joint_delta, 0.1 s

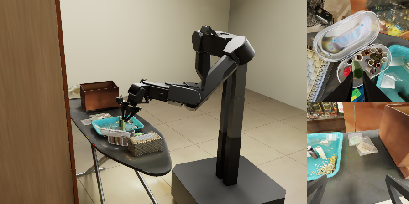R joints 3 5 -2 -104 -6 -1 32, 449 -239 107, 93 -2 -36, -3 -100 -2, 99. L joints 50 -3 -43 60 27 58 -71, 619 123 137, 47 15 -87, 40 -91 6, 16. Camera 1033 1686 823, -32 -88 -34, -94 34 0

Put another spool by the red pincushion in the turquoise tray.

L476462486615499465493495
